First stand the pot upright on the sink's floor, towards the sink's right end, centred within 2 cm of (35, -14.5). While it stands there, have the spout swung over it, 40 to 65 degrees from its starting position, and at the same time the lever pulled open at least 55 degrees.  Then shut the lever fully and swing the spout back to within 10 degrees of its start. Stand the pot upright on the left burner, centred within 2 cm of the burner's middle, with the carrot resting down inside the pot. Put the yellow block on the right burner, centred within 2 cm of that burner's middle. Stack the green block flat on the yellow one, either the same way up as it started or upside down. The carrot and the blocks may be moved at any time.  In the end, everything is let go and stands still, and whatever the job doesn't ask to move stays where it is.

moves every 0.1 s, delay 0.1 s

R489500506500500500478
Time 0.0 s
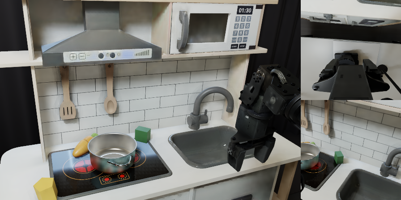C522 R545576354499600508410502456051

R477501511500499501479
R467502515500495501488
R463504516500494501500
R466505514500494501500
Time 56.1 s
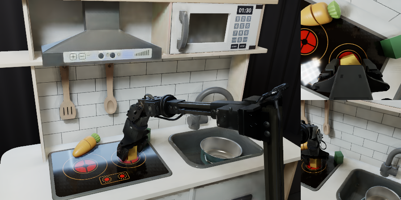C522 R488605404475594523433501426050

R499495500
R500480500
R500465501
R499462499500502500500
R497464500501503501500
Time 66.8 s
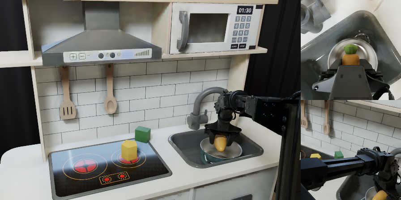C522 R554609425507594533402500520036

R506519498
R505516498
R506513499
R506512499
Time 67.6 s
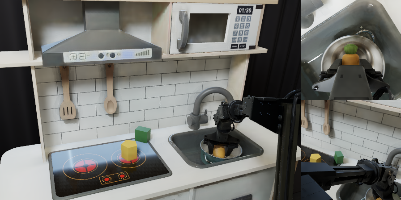C522 R554617425506594533402500519036

R506507499
R506505499
R506504499
R506504499
R506504499
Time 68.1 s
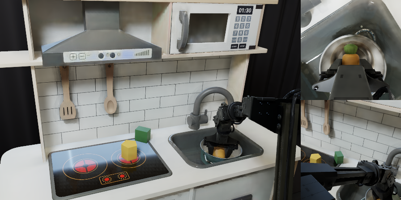C522 R554618425506595532402500519036

R504503499
R502502499
hold
hold
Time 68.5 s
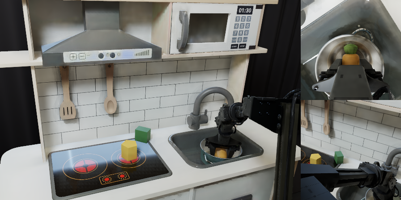C522 R555618425507595531402500520036

hold
hold
R500501500500500500515
R500500500500500500515
R500500500500500499513
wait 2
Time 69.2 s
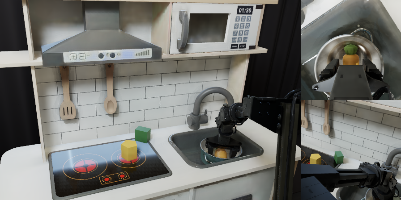C522 R555618425507595531402500521050

hold
hold
R498486501
R497472502
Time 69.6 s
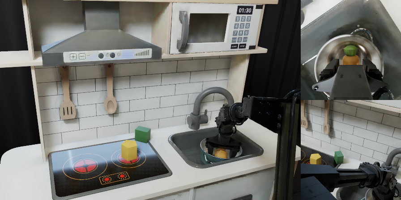C522 R556618425507595531402500521050

R489463503
R480456506
R477468505
R475480505501497500500
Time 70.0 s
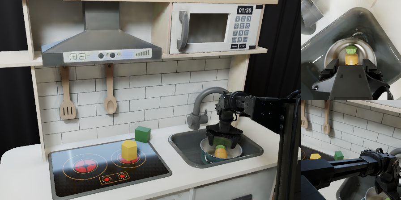C522 R554608426508595529403500524050

R475491505
R476495505
R479500502
R483503502
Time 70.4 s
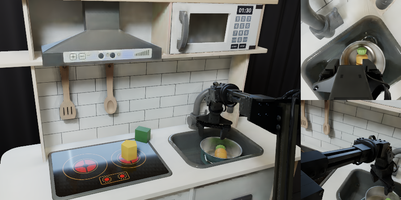C522 R546603428507595531403499523050

R485504502
R487504502
R490505500
R492506499
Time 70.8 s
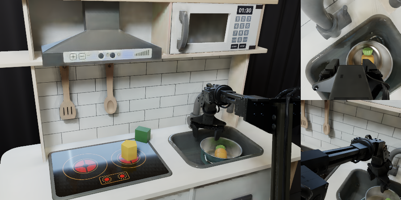C522 R543605429507595531403500523050

R493507498
R493507498
R493504499
R494503499
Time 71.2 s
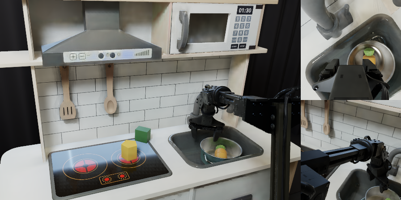C522 R543606429507595531403500523050

R494501499
R494501499
R494500499
R494500499
R496500500
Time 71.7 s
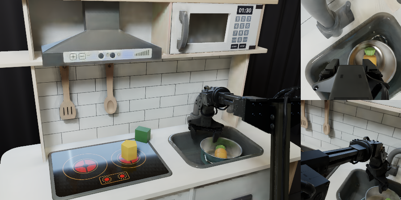C522 R542606429507595531403500523050

hold
hold
hold
R499506500501500500480
R498512500501500500480
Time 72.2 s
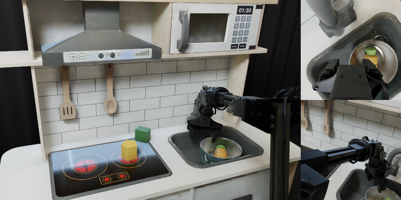C522 R541607430507594532403499522042

R499515499499500500488
R500515500
R501513500
R501511499
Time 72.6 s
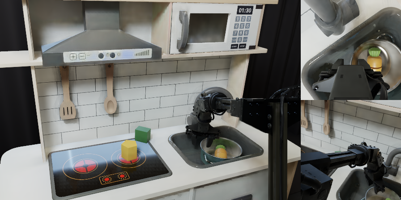C522 R541612430507595532402499522030

R500509499
R501509499
R501508500
R501508500
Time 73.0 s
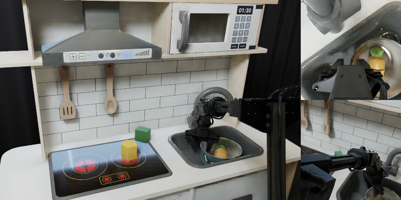C522 R541615429507595532402500522030

R502507500
R502504500
hold
hold
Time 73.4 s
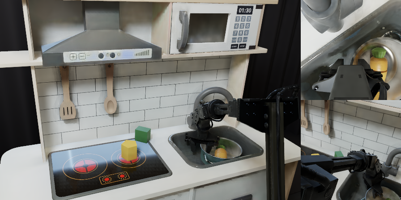C522 R541617430507595531402500522030

hold
R501500499500500500469
R500500499500500500469
R501500500500500500483
R501500500500500500491
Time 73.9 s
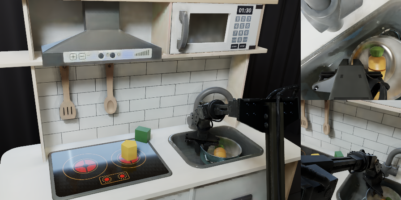C522 R541618429507595532402501521009

R501500500500501500491
R500500500500500501491
R497486499
R494472500500499500491
R484462493500496500491
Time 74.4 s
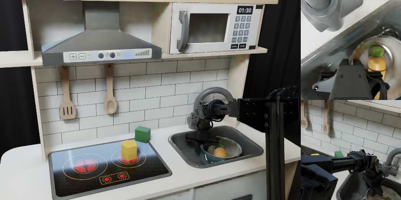C522 R541616428508596528402502522009

R473456489502491500492
R464455484503487499493
R461455483504486500493
R460460481503486499493
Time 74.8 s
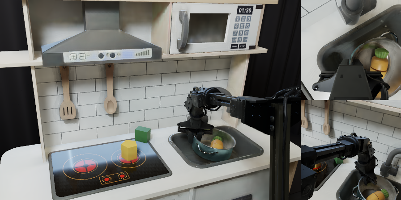C522 R532605424506596529401503512008

R458463480503485499493
R460471480502486500493
R462476481502487500493
R470481483502490499493
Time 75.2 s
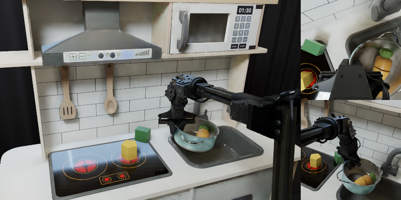C522 R518595417502595530400503495008

R469483483502490499493
R466484482502489499493
R469484484503490500493
R469486483502490499493
